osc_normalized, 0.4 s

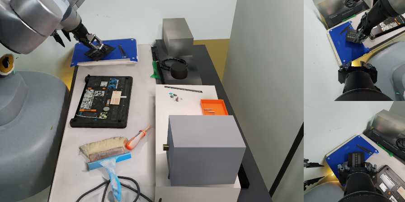R 296 185 72, 35 41 -84, 75 -66 -1, 80. L 165 248 82, 36 -6 -93, -46 -88 -12, 40. Camera 434 -839 656, 5 77 -64, 100 -7 0

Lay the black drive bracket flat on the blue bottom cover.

[0.012, 0.200, -0.133, 0.008, -0.005, 0.032, -0.20, 0.000, 0.000, 0.000, 0.000, 0.000, 0.000, 0.23]
